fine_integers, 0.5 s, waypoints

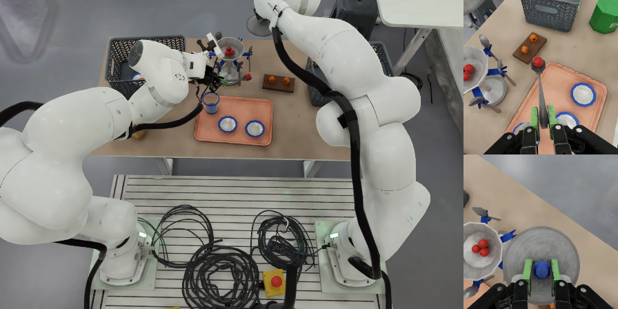R 733 -86 251, 36 24 -90, 55 -83 0, 20. L 470 61 209, 34 -61 -72, -87 -49 1, 12. Camera -226 25 1047, 45 0 -89, 1 -100 1
73345,-8568,25066,-28141,-8498,-6435,2034,47006,6088,20897,22485,-13010,9053,1184

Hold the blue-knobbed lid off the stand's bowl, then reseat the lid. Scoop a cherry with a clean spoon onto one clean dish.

73345,-8559,25073,-28135,-8501,-6437,36,35570,2203,11168,22682,-13206,8910,37
